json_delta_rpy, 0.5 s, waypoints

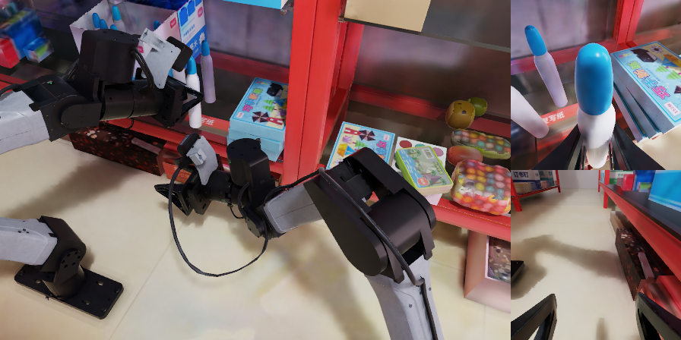R 221 211 128, 1 99 -16, 100 -1 3, 68. L 306 194 267, 84 -34 -43, -36 -93 2, 22. Camera -221 -142 736, 63 25 -74, 38 -93 0

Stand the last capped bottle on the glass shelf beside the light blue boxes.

{"right": {"grip": 0.70}, "left": {"position": {"x": 63.1, "y": -7.9, "z": -3.8}, "rotation": {"roll": -0.1, "pitch": -3.4, "yaw": 15.2}, "grip": 0.00}}
